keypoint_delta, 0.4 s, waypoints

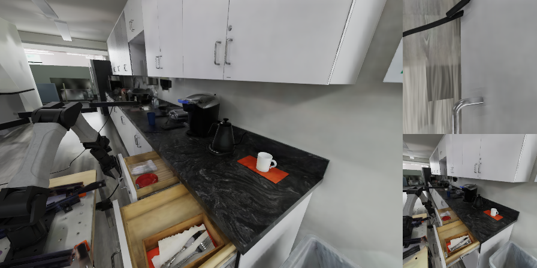R -467 547 717, 22 93 31, 77 -36 53, 30. Camera 664, 1 36 93, 100 -3 0

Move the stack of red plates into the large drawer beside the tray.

R538420489503495518512503477
